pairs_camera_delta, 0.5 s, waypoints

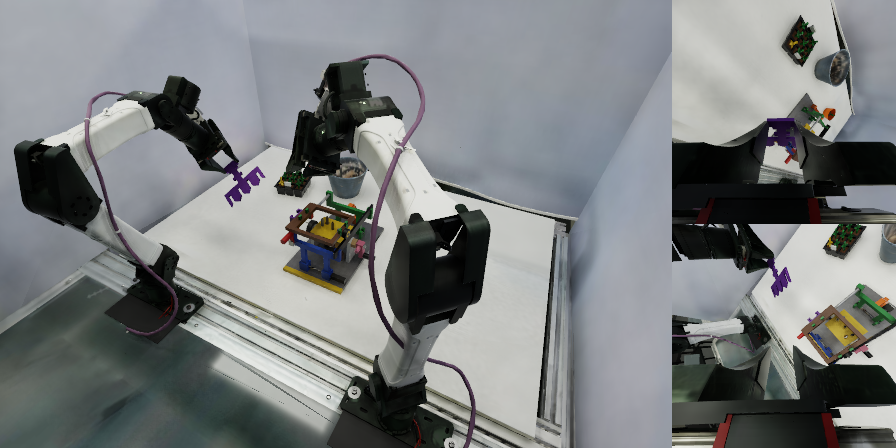R -76 -115 706, -59 2 81, 80 13 58, 35. L -291 -164 929, 30 20 93, 78 -61 -12, 42. Camera 692, -1 -77 -63

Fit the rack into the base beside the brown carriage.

R: position x=-3 y=-3 z=-8 rotation rx=+1.0 ry=-1.1 rz=-0.3 grip=+1 | L: position x=+63 y=-18 z=-44 rotation rx=+6.2 ry=+12.9 rz=+4.4 grip=-42
